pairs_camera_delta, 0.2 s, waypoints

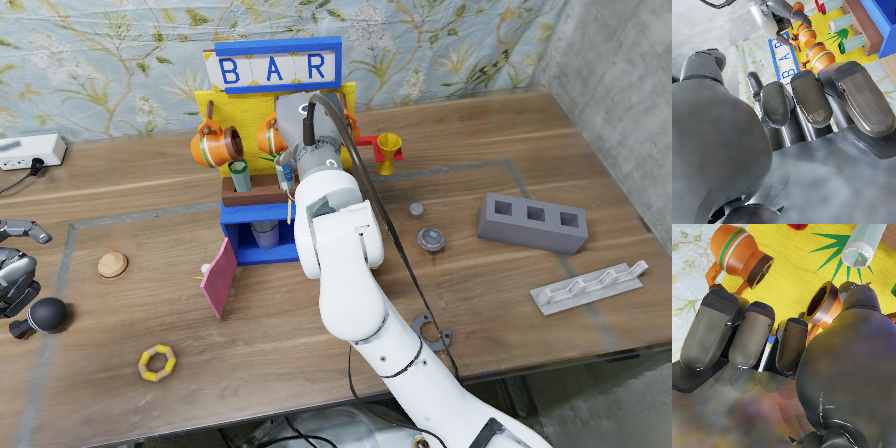R -69 -135 682, -5 3 100, -15 99 -4, 41, tips -56 -135 236, -56 -190 238, -22 -139 139, -2 -145 133, 13 -153 127. L -319 29 461, 97 -22 -7, -9 -62 78, 27, tips -52 152 217, -52 189 218, -21 150 135, -3 156 125, 14 163 110. Camera 793, 0 -58 -82

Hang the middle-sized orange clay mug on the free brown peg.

R: position x=+1 y=+2 z=+6 rotation rx=-0.1 ry=+0.0 rz=+0.2 grip=-41 ring ring_x=+0 ring_y=+0 ring_z=+0 | L: position x=+0 y=+0 z=+0 grip=+2 thumb thumb_x=+0 thumb_y=+0 thumb_z=+0 index index_x=+0 index_y=-1 index_z=+0 ring ring_x=+0 ring_y=+0 ring_z=+0 little little_x=+0 little_y=+0 little_z=+0
